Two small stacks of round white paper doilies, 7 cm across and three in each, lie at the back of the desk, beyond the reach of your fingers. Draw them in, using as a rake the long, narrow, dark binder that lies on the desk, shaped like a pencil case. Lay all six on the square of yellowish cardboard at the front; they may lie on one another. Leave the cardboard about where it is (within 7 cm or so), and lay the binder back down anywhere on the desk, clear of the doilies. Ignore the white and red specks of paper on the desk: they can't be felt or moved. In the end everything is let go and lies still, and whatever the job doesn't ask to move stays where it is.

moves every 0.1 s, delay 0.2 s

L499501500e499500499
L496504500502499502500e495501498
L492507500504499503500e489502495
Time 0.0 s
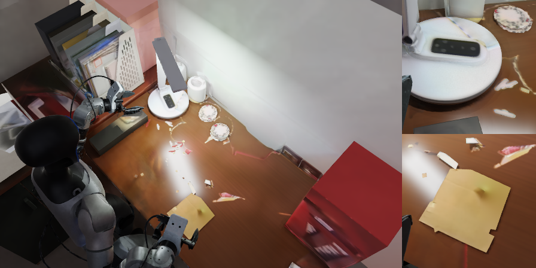C557 R492746335534559573589505454083e445741283 L449757453579537549553500415082e391761400

L489509500506499505500e483503493
L486510499508499505500e479503491
L483512498510499506500e474502488
L481512495511500506500e470501485
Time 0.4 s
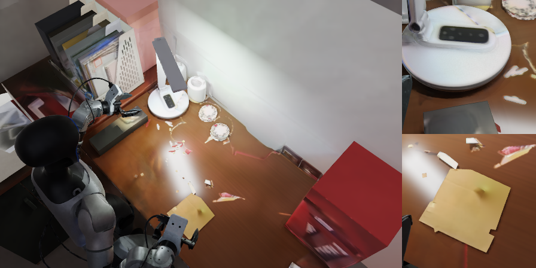C557 R492746335534559573589505454083e445741283 L445762453575540552554507416082e385762397

L481510492512500506500e467498484
L481509488512501505500e464495482
L481508484511502504500e463491480
L481506480510502503500e462487479
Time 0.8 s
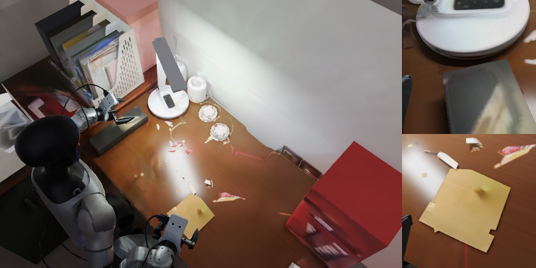C557 R492746335534559573589505454083e445741283 L437768451571541557553521418082e375762392

L481504477508502501500e462483478
L482502473506502499500e463478478
L482499471504502497500e465474478
L482496469502501495500e468470479
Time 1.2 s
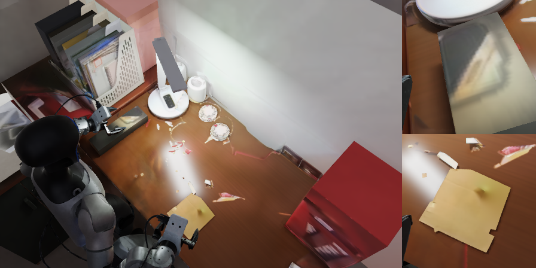C557 R492746335534559573589505454083e445741283 L428774441570540559550533419082e359755383

L481493470499499493500e471467481
L481491471497496492500e475465483
L481489474495494492500e479464485
L480488477494493492500e483464487
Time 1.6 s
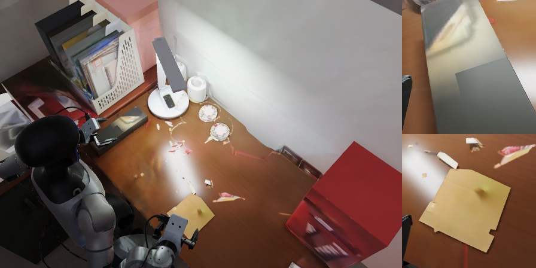C557 R492746335534559573589505454083e445741283 L421774430572537559551529419082e348744376

L479488480493491492500e486464489
L479488484492489493500e489465492
L479489487492488494500e492468494
L480490490492488495500e494471496
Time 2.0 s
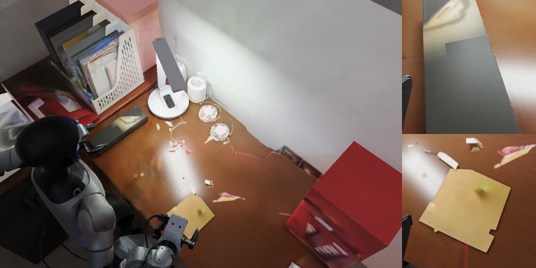C557 R492746335534559573589505454083e445741283 L413771422568537563561518423082e343732372

L481492493493489496500e496475497
L484494495494490497500e498479498
L487496497496492498500e499484498
L490497498497495499500e499489498
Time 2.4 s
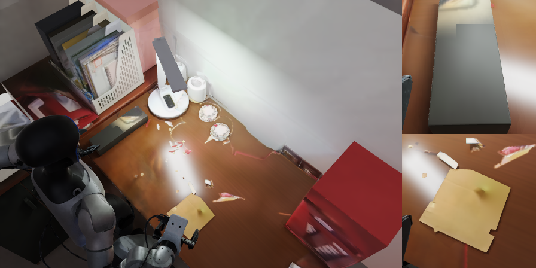C557 R492746335534559573589505454083e445741283 L407768419562540567571508430082e341723371

L493499499498497501500e500493498
L496500500
L497500500
L496501500
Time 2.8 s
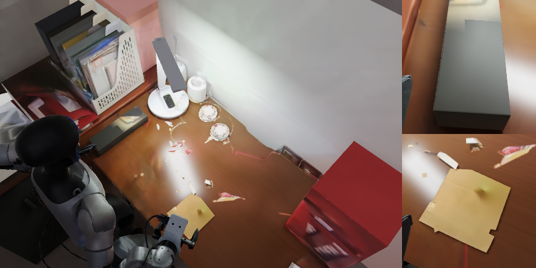C557 R492746335534559573589505454083e445741283 L405767419560540569574505433082e340720371

L496501500
L497501500
hold
hold
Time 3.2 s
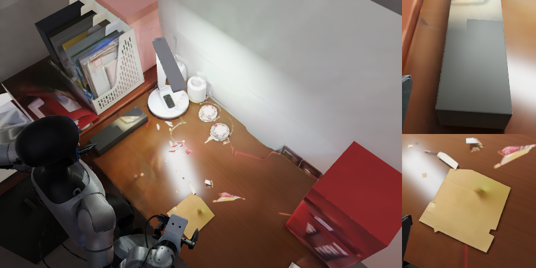C557 R492746335534559573589505454083e445741283 L405767419559541569574506433082e340720371

hold
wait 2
L503514504504501496500
L505528508508502492500
L505534506508503492500
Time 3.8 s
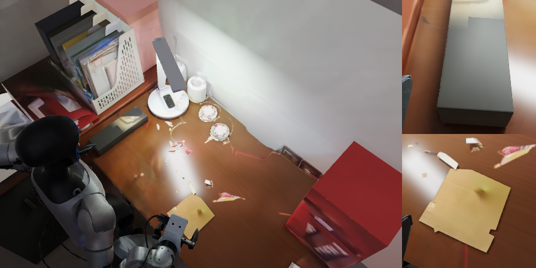C557 R492746335534559573589505454083e445741283 L405768420560539570574506434082e341724370

L504535503505503496500
L507533504503503498500
L511534507502503499500
L511533508
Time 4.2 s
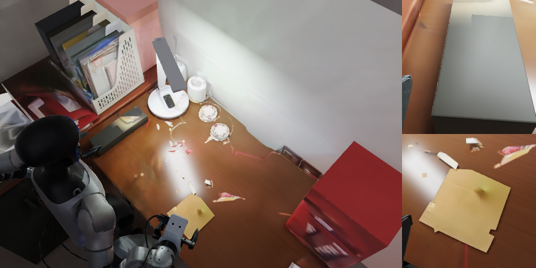C557 R492746335534559573589505454083e445741283 L408779424564527572574504433082e345738369

L510529507
L505518503
L502509500
L501502498500501501460
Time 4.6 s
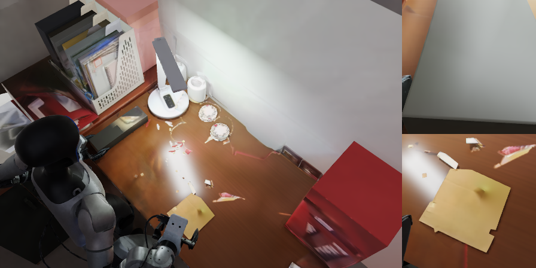C557 R492746335534559573589505454083e445741283 L411788427565526572574504432082e350747371

L502500499500501500460
L502500499500501500460
L502500499500501500460
L502500499500501500460
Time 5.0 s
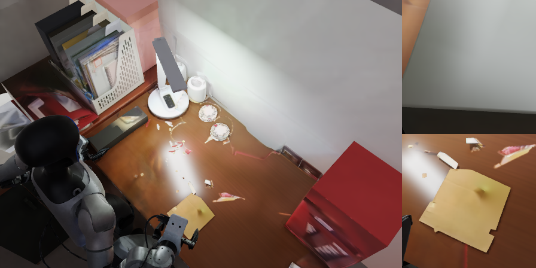C557 R492746335534559573589505454083e445741283 L411789426565527571573505432069e351748371

hold
hold
L502482501
L503465502
L503468503
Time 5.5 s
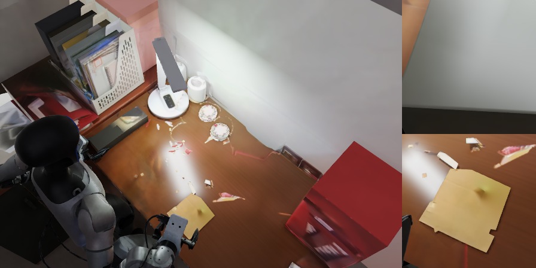C557 R492746335534559573589505454083e445741283 L411788426565528571573505431069e350746372

L504476507503498496490
L502487507503498496490
L501490505503498496490
L501490505503498496490
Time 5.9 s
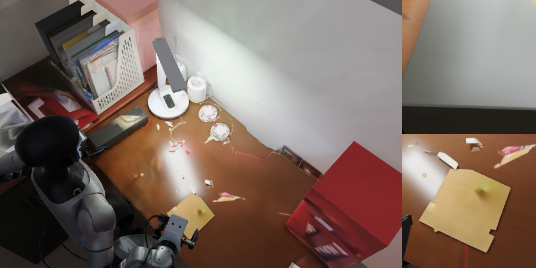C557 R492746335534559573589505454083e445741283 L412783425565531569571506430069e347742372

L501490505503499497490
L501491505502499497490
L501494503
L501497501
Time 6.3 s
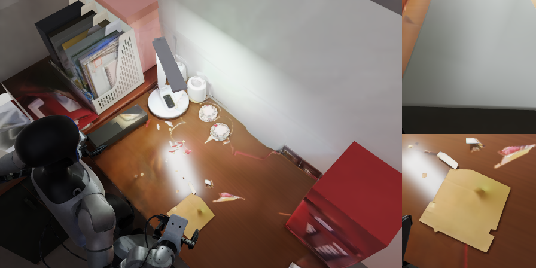C557 R492746335534559573589505454083e445741283 L412781426565529570572505431069e347742372

hold
hold
hold
L514495498501501500490
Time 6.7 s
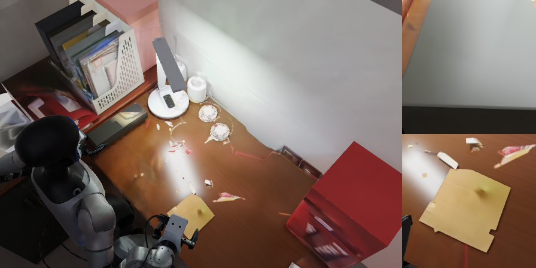C557 R492746335534559573589505454083e445741283 L412780426565527571573504432069e347743373

L528490497501502500490
L539488494501504500490
L530493493500504500490
L528496494
L532496494499502502490
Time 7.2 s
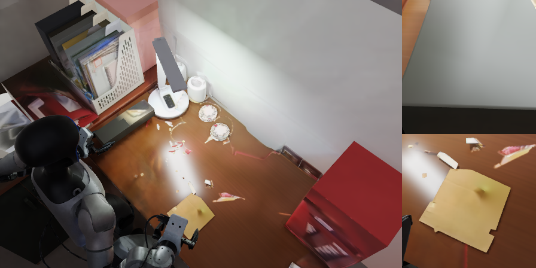C557 R492746335534559573589505454083e445741283 L421776426567525570572504430069e349745375

L540493493499503502490
L530495492499502503490
L529499493498501504490
L533499494498501504490
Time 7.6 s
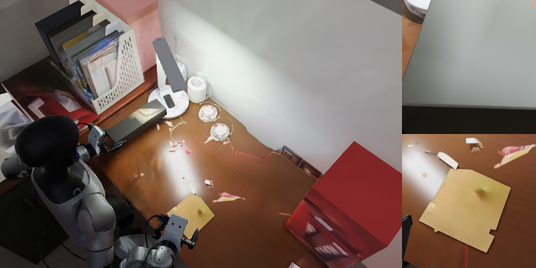C557 R492746335534559573589505454083e445741283 L433773425568525569571504429069e354751379

L541497493497502504490
L529499493497502504490
L528502492497502505490
L532500494498502505490
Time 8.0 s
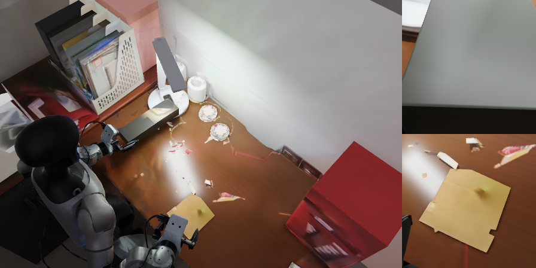C557 R492746335534559573589505454083e445741283 L446771424568529568570504429069e365759385

L541497494498502504490
L528502494499502505490
L527504494498502506490
L533501495499502505490
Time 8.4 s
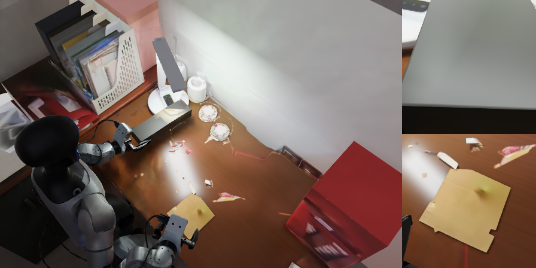C557 R492746335534559573589505454083e445741283 L458770423568532566569503428069e377763389

L542496495498502503490
L530500495499502504490
L528501496499501505490
L534498495499502505490
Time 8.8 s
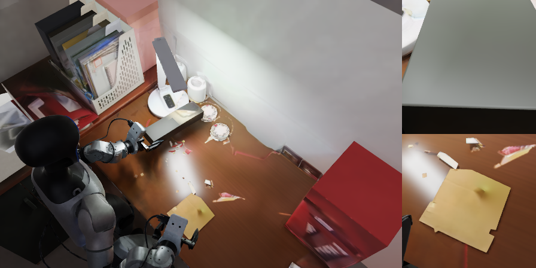C557 R492746335534559573589505454083e445741283 L468769422567535565569504427069e389765391

L542495495499502504490
L530498496500502504490
L529499498500501504490
L535495497500501503490
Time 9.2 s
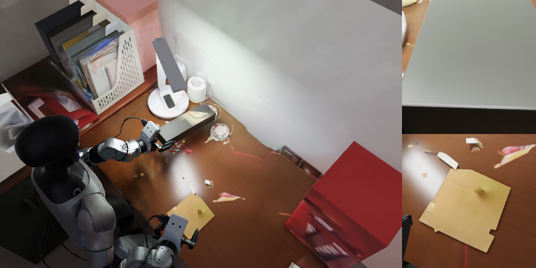C557 R492746335534559573589505454083e445741283 L480768421566539564568504427069e402763391

L544491495500502503490
L531493497501502503490
L527495498501501503490
L526494497
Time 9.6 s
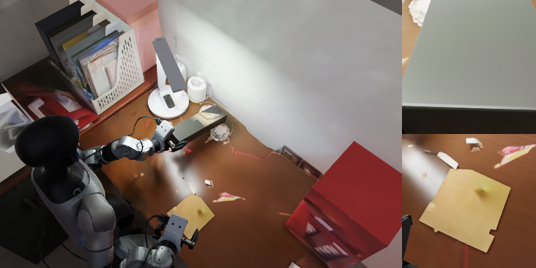C557 R492746335534559573589505454083e445741283 L491767420565543562568505426069e413759391

L529490496501502501490
L523491497502502501490
L518494501500502504490
L515496503498502506490
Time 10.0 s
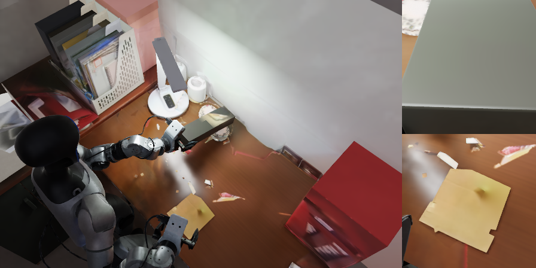C557 R492746335534559573589505454083e445741283 L500768420563547562568505427069e421753391

L513496503497502506490
L511498500497503505490
L511497499498503505490
L511494500498503505490
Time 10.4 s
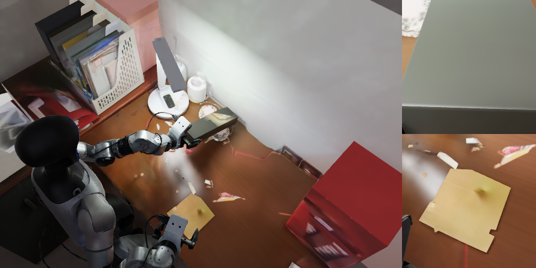C557 R492746335534559573589505454083e445741283 L502769423559554559568505427069e426748393

L511493500499503504490
L509494499499503504490
L509494498500503504490
L506495497500503503490
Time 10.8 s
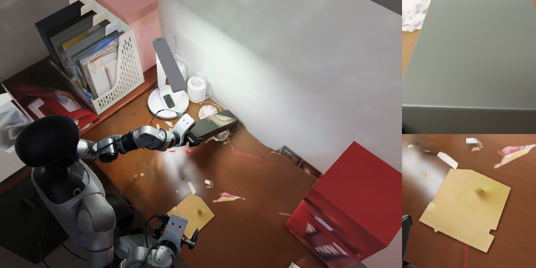C557 R492746335534559573589505454083e445741283 L504770424557560557568506427069e429744394

L504496496501503502490
L503496495501503502490
L503496495502503502490
L503497495502503502490
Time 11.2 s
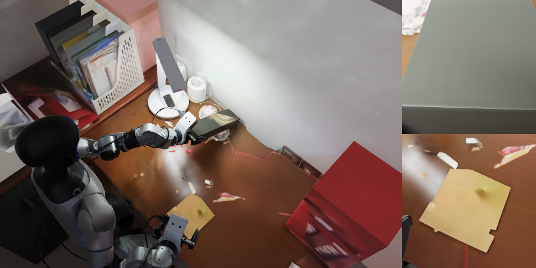C557 R492746335534559573589505454083e445741283 L505769425556561556568506427069e430742394

L503497496502503501490
L503497497
L502497497
L501498499
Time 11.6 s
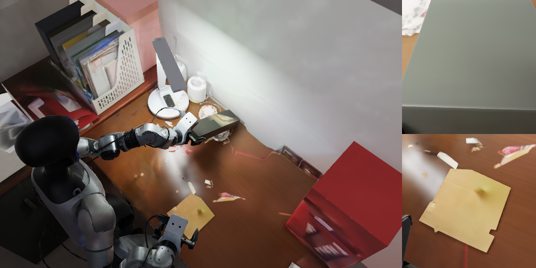C557 R492746335534559573589505454083e445741283 L506769424556561556566508425069e430741394

L501498500
L501498501
L501498501
L501498501
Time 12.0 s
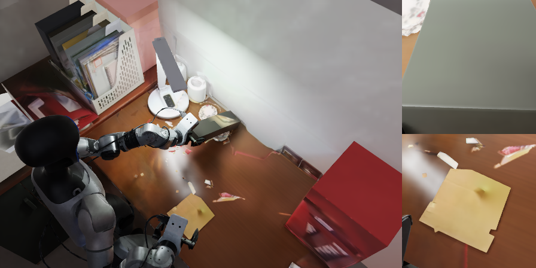C557 R492746335534559573589505454083e445741283 L506769423556561555565508425069e430741394

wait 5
L492494497500501500507
L483490493500502500500
L473491486500505499500
L465495486500506500500
L465497485501506500500
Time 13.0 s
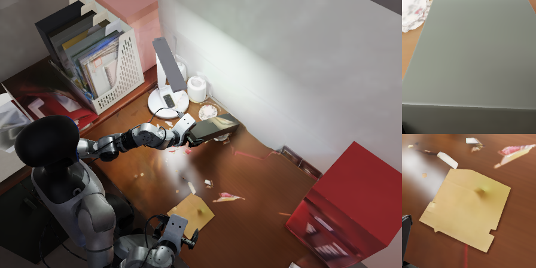C557 R492746335534559573589505454083e445741283 L502767420558561553563507423069e427746394

L464498484501507501500
L463499482500507500500
L464499484500507501500
L463500484500507501500
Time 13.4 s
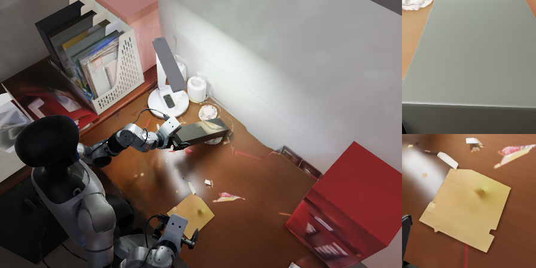C557 R492746335534559573589505454083e445741283 L490766416562561550559507419069e419754393

L464501484500507501500
L465501485500506500500e478513496
L476502489500505501500e483508502
L481502488499505501500
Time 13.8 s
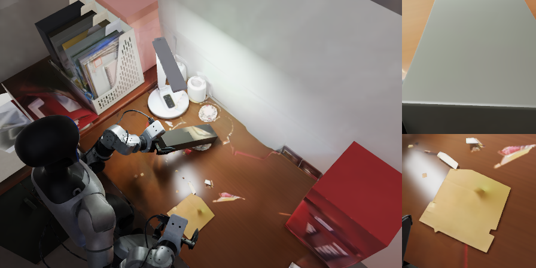C557 R492746335534559573589505454083e445741283 L477765411566560546553507415069e412760390

L483504487498504501500
L482505489499504501500
L484505493500503502500e484505505
L486505493500503502500e484503508
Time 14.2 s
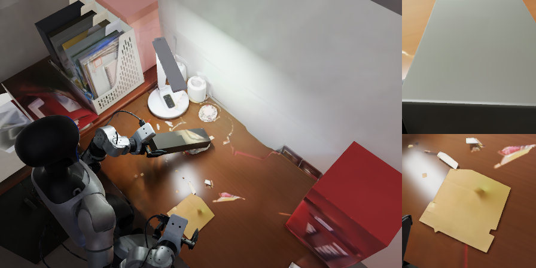C557 R492746335534559573589505454083e445741283 L472765408567560543550506413069e408762390

L489506491498503501500
L490506490498503501500
L490505493498502502500
L489505494499502502500e484500511
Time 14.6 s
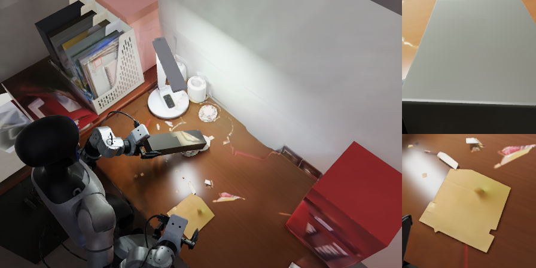C557 R492746335534559573589505454083e445741283 L467765406569559542547507412069e403763393

L491506495499502502500e482499514
L494506495
L497506494497501501500
L497506496
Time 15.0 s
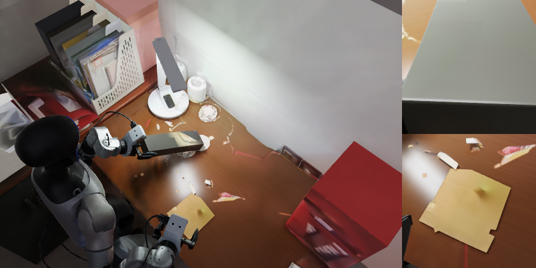C557 R492746335534559573589505454083e445741283 L465765406569559542547508412069e400762395

L496506498
L496507499
L496506500
L497505500
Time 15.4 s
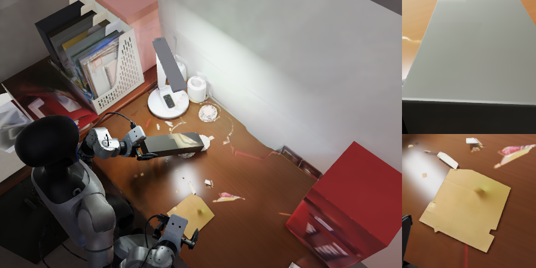C557 R492746335534559573589505454083e445741283 L465765405569559541546507412069e399762395

L498503500
L499503500
hold
hold
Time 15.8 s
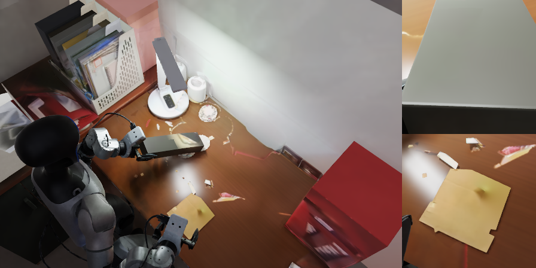C557 R492746335534559573589505454083e445741283 L464766405569560540546507411069e398763395

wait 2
L500497500502500496490
L499493500504500491490
L512492507504500492490
L526490515504500494490e506490519
L530492518502499496490e512487523
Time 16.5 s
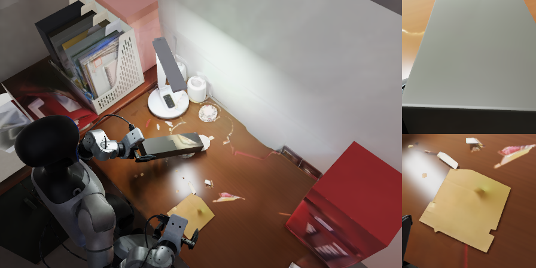C557 R492746335534559573589505454083e445741283 L464766405572557540545506411069e397763395

L526496514501499497490
L523496512500499497490
L521493512501499496490
L517493511501498496490
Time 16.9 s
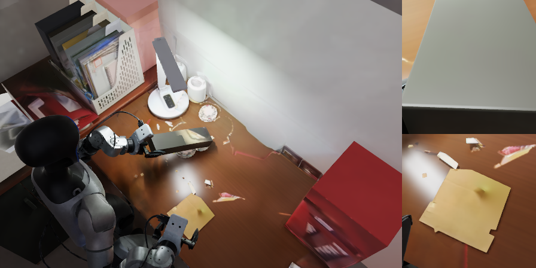C557 R492746335534559573589505454083e445741283 L474766410572556541545507411069e400760399

L514492509501499496490
L511490508501499497490
L510491506500499498490
L509493506500498500490
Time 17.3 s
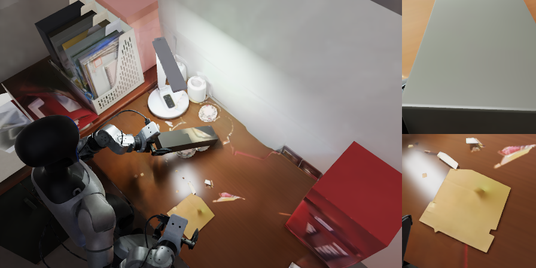C557 R492746335534559573589505454083e445741283 L477767412572556541545507411069e402759401

L510495506499499501490
L508493506
L506493505499499499490
L506494504499499501490
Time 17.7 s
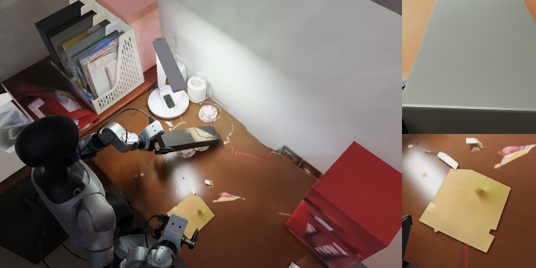C557 R492746335534559573589505454083e445741283 L480768414570558541545508411069e406757402

L505495503
L503496502
L501497501
L501497501
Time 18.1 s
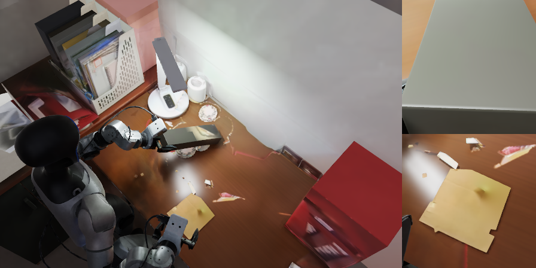C557 R492746335534559573589505454083e445741283 L481767414569560540546507411069e408756402

L501497501
L500497501
L500497501
L500497501
L501498501
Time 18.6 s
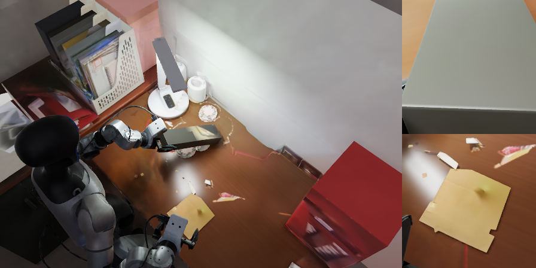C557 R492746335534559573589505454083e445741283 L481767414569560540546507411069e408756402

L501498501
L501498500
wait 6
L494495497500500499507
L487491494
L481492490
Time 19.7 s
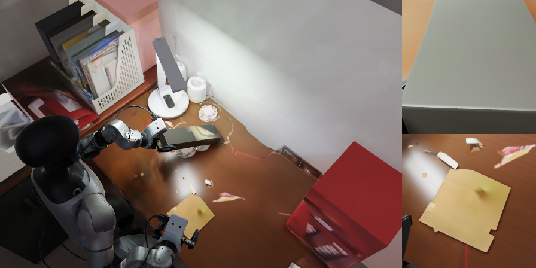C557 R492746335534559573589505454083e445741283 L481767414569560541546508411069e408756402

L477496489
L477499489e483505501
L480500490e483503505
L484501489
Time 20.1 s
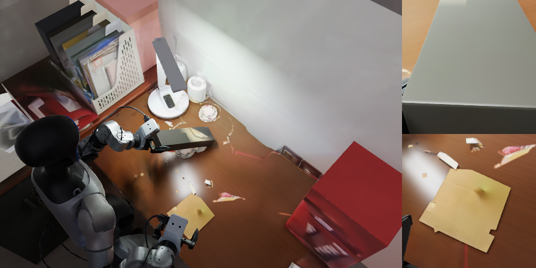C557 R492746335534559573589505454083e445741283 L474764411570559541547507412069e405758400

L491502491
L492503493
L492503495
L490503495e489500504
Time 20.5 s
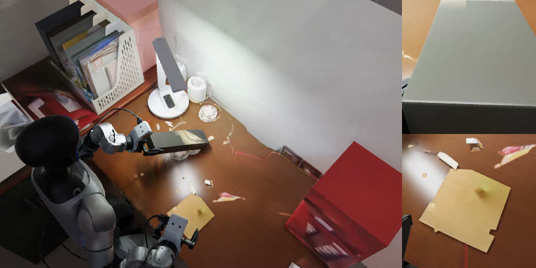C557 R492746335534559573589505454083e445741283 L470763409570558541546506412069e401759401

L490503495e489499505
L491503495
L492504494
L494503495
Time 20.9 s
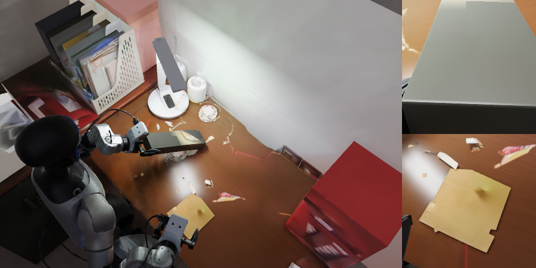C557 R492746335534559573589505454083e445741283 L467763408570558542547507412069e398759402

L495504498
L497504499
L498504500
L498504500
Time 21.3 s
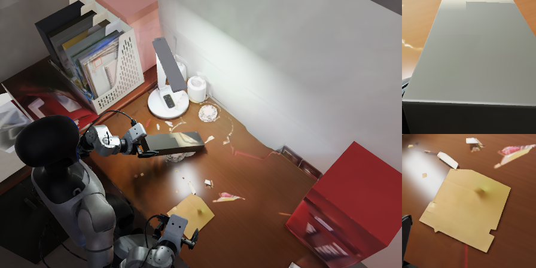C557 R492746335534559573589505454083e445741283 L466763406571558541546506411069e398759402

L498504500
L498504500
L498504500
L499503500
L499502500
L499502500
hold
